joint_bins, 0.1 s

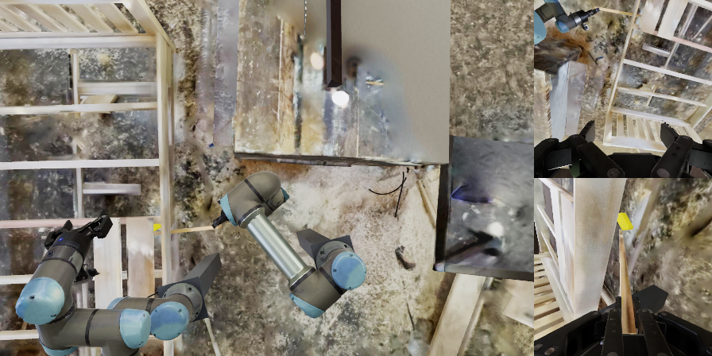R joints 115 16 87 -193 -42 -171, 238 176 -500, -31 67 -67, 15 -66 -74, 18. L joints 73 -127 111 -104 -81 -14, 372 374 441, 52 1 -86, -2 100 1, 88. Camera 293 -75 1390, 6 -4 -100, -26 -97 2

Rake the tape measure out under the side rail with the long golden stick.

130 134 125 119 128 123 0 128 128 128 128 128 128 255
